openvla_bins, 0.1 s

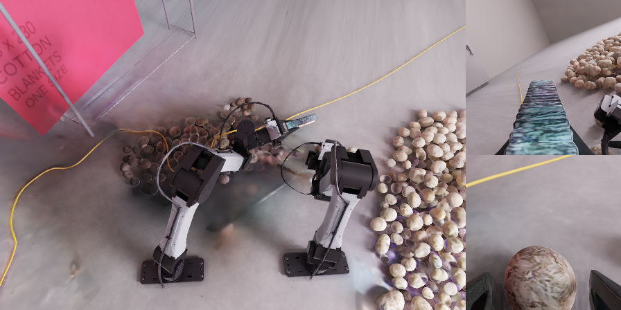R 357 -13 1078, 20 -57 79, 98 16 -13, 70. L 209 -102 914, 93 -35 4, 35 92 -14, 23. Camera 929, -2 -55 -84

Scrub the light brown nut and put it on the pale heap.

128 128 128 128 128 128 181 128 128 128 128 128 128 0
